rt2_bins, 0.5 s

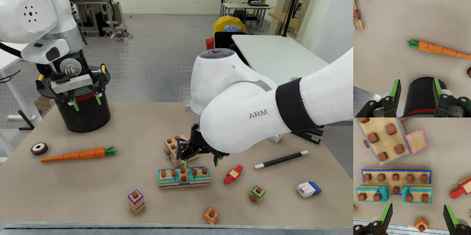R 307 -74 86, 0 -1 -100, 9 -100 1, 82. L 425 268 223, 7 -4 -100, -46 89 -6, 54. Camera -64 7 562, 78 -1 -62, -1 -100 1

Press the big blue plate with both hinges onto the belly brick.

0 128 129 115 128 128 128 2 128 130 128 128 128 128 87
